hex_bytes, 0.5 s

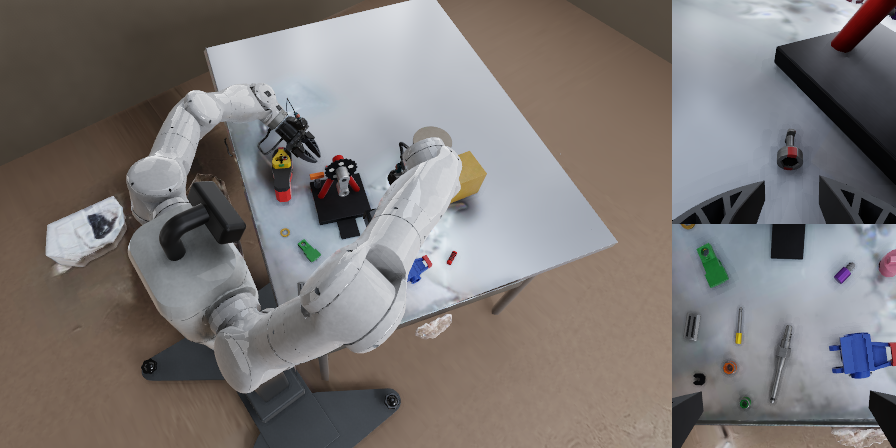R 127 865 498, -17 98 14, 95 12 30, 89. L -70 1161 940, 70 59 -41, -38 -19 -91, 38. Camera 1199, 0 86 51, 100 0 0

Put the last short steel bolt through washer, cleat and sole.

8008008008008008000238017FF8B37F08227F891B
